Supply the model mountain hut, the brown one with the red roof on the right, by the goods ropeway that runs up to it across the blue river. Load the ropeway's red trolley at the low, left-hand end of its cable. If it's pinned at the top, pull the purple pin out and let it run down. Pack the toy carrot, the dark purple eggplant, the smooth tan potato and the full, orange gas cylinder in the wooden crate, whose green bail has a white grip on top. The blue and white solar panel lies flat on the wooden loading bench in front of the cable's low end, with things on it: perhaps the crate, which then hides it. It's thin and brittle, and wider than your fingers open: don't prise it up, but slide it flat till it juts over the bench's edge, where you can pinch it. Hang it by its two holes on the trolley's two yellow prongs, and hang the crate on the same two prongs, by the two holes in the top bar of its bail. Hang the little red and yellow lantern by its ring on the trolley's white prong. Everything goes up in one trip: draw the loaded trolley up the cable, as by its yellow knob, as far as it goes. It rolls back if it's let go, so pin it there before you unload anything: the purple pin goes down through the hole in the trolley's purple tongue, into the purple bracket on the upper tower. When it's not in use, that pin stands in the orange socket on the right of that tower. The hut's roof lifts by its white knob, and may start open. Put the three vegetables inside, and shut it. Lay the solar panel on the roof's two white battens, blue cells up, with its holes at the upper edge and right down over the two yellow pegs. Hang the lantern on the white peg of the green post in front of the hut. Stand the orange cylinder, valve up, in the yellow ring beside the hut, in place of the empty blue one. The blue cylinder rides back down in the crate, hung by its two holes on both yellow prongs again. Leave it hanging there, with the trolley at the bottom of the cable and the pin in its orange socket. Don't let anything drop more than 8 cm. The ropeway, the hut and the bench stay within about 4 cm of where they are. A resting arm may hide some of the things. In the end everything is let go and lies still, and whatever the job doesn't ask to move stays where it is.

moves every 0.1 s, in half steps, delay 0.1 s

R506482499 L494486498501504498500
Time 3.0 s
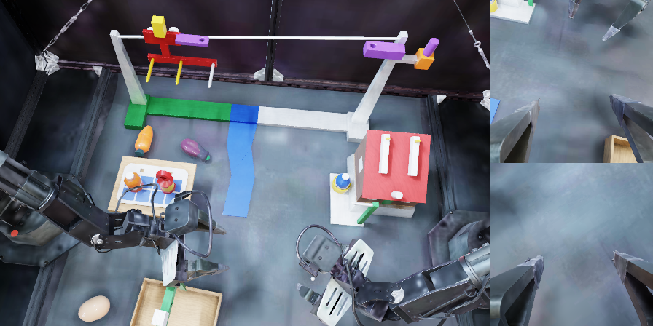C564 R531691291451578539559496581063 L490679297588548502512482402064

R513462499 L489470495501508496500
R518432503 L478440490507520490500
R520412506497502505500 L474412485510530485500
R513404526475514515492 L460396477524546483500
R506404543457528524492 L445394474539560483500
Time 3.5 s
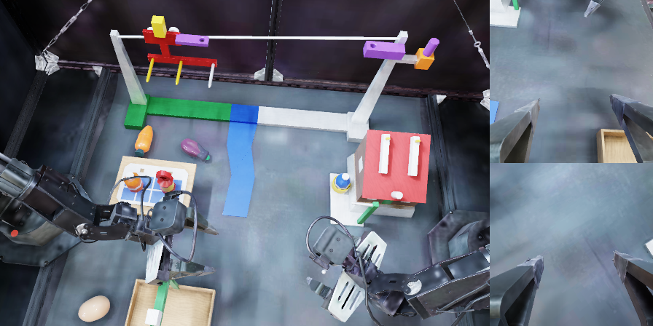C564 R536682293452579539559496581062 L485673295588547491496489401064

R499408565440540534487 L434418469550568488500
R499412572433546537491 L430442471558570494500
R499414575435546545488 L427472472563568497500
R499414575437546549492 L432484472566568497500
R500418570450540551489 L434492469566570500500
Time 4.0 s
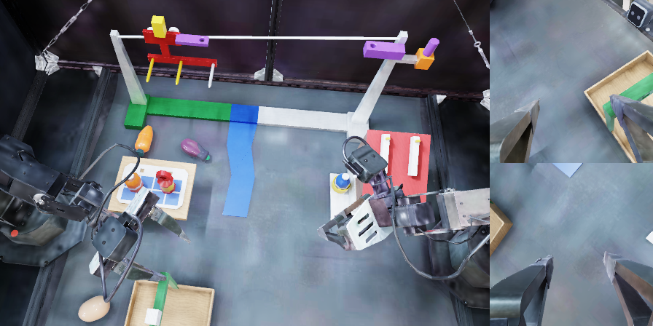C564 R538664308441578521575542551043 L470664289576556467445527421064

R498420569461538549493 L435498464564570503500
R498436552475528536493 L437500464563572504500
R497452539485520526500 L439498465561572503500
R496472519494510515500 L442500467558574504500
R494486508500504507500 L443502466557574505500
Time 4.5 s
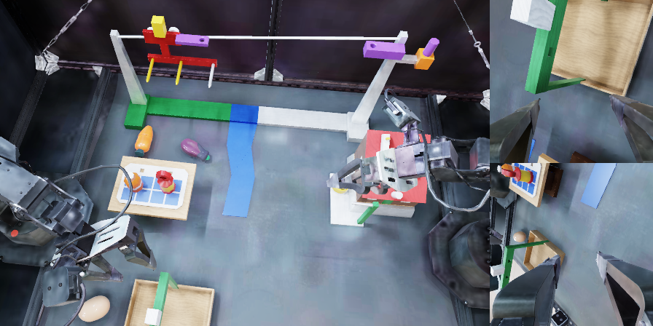C564 R540652321427565520568570521032 L454670283549580466413547485064

R494490501 L445504464556574507500
R494494498 L443504463554576506500
R495494497 L444504461554576506500
R495494497 L442506460553576505500
R493492495 L441510459552576502500
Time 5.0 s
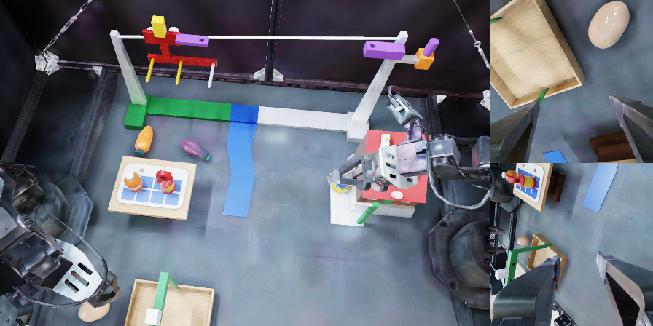C564 R540652322426564521567571520032 L439676278524596486422528556064

R493494495 L441512459550576501500
R493494495 L453518463539562500500
R493492495 L465520466527548499500
R493492495 L487522474510524500500
R493494495 L500524478501510498500
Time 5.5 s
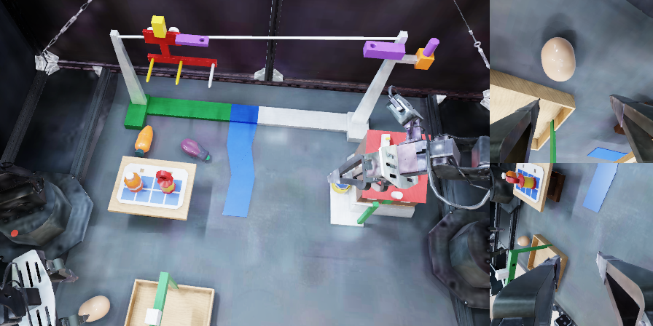C564 R540652322426564521567571520032 L427683272519598510458498591064

R493492495 L506514485494502498500
R493492495 L505502486494500498500
R493492495 L504494488494498498500
R493492495 L504492488494498498500
R493494495 L504490488494498498500
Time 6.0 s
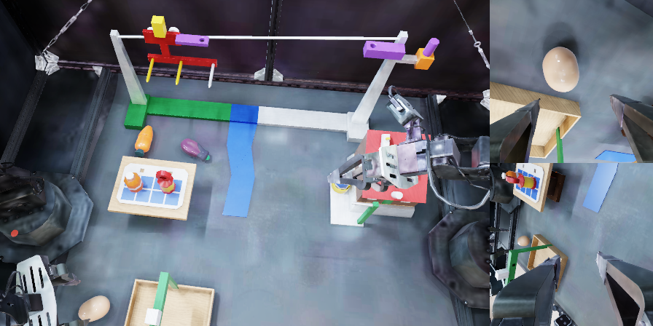C564 R540652322426564521567571520032 L427687271519597511462497592064

R493492495 L504490488494498498500
R493492495 L504490488494498498500
R493492495 L502490490494498498500
R493494495 L502490490494498498500
R493492495 L504490488494498498500
R493492495 L504490488494498498500
R493492495 L504490488494498498500
R493492495 L504490488494498498500
R493492495 L504490488494498498500
R493492495 L504490488494498498500
R493492495 L504490488494498498500
R493492495 L504490488494498498500
R493492495 L504490488494498498500
R493492495 L504490488494498498500
R493494495 L504490488494498498500
R493494495 L504490488
R493494495 L502492490
R493494495 L502494494
R493494495 L502496494
R493494495 L502496494
R493494495 L504510491498492499500
R493494495 L505526489497486501500
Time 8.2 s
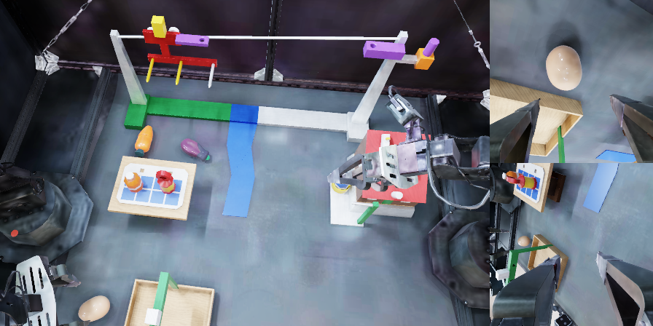C564 R540652322426564521567571520032 L427686271520598510461499592064

R493494495 L507542486499482502500
R495494497 L510552490500480500500
R497494498 L511556498500486500500
R497494498 L510556502
R496496499 L509552508
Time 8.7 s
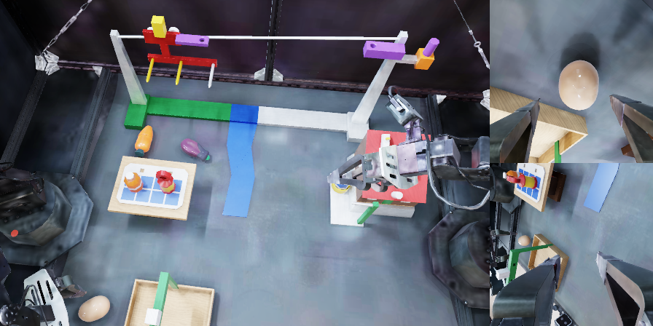C564 R540652322426564521567571520032 L429695268519598510450501587064

R496496499 L509546511
R496494499 L505530511
R496494499 L500516510
R496494499 L499508509
R496494499 L499506509
